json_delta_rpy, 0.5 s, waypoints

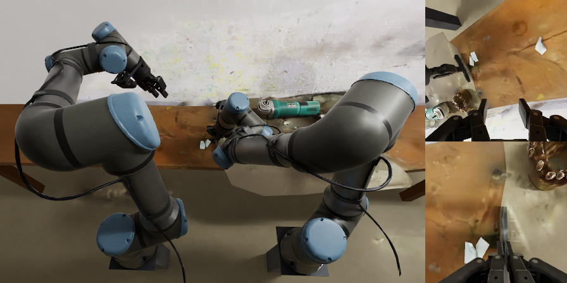R 456 9 34, 18 21 -96, 0 -98 -21, 6. L 550 247 204, -6 -42 -90, 38 83 -41, 51. Camera -134 1 953, 52 3 -85, 3 -100 -1

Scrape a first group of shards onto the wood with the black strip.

{"right": {"position": {"x": -0.3, "y": -6.6, "z": -0.4}, "rotation": {"roll": 3.4, "pitch": -0.1, "yaw": 0.0}, "grip": 0.23}, "left": {"rotation": {"roll": 0.1, "pitch": 0.0, "yaw": 0.0}}}
